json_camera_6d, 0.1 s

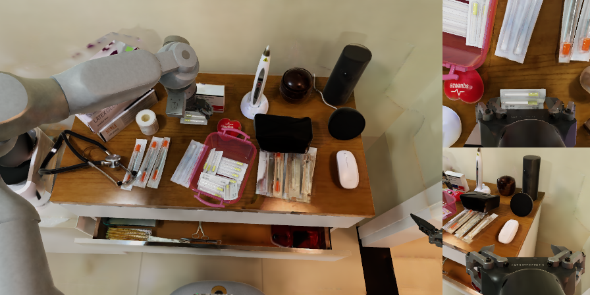R 459 128 701, -30 -40 87, 94 -30 18, 102. L -82 -87 963, 7 31 95, -99 -7 10, 81. Camera 852, 0 -44 -90
{"right": {"position": [0.459, 0.128, 0.701], "rotation": [-0.185, -0.865, -0.467, 0.937, -0.298, 0.181], "gripper": 0.102}, "left": {"position": [-0.082, -0.087, 0.963], "rotation": [-0.098, 0.947, -0.306, -0.993, -0.071, 0.098], "gripper": 0.081}}

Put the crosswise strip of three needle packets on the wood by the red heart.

{"right": {"position": [0.459, 0.128, 0.701], "rotation": [-0.185, -0.865, -0.467, 0.937, -0.298, 0.181], "gripper": 0.102}, "left": {"position": [-0.082, -0.087, 0.963], "rotation": [-0.098, 0.947, -0.305, -0.993, -0.072, 0.097], "gripper": 0.094}}
